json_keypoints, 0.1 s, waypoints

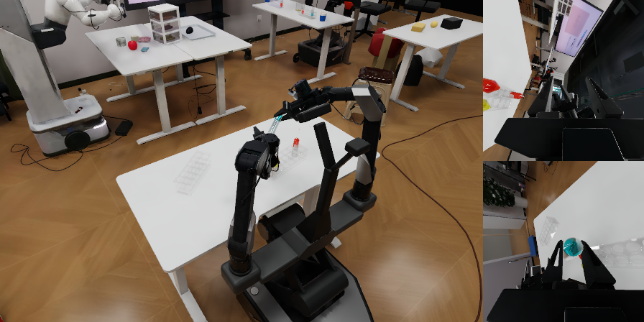R 371 -121 255, 64 46 -62, -17 -70 -70, 28. L 327 29 247, 93 -36 0, 11 29 95, 56. Camera -539 693 995, 64 -43 -64, -56 -83 0
{"right": {"points": [293.8, -176.1, 328.9, 374.7, -104.5, 271.4, 366.4, -137.8, 238.1]}, "left": {"points": [215.3, 72.3, 246.2, 331.3, 40.0, 282.9, 323.2, 18.1, 210.6]}}

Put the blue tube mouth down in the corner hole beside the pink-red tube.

{"right": {"points": [289.8, -186.7, 325.9, 368.4, -131.2, 253.4, 365.1, -146.5, 241.0]}, "left": {"points": [214.8, 74.7, 249.5, 330.6, 42.6, 286.8, 323.0, 20.8, 214.6]}}
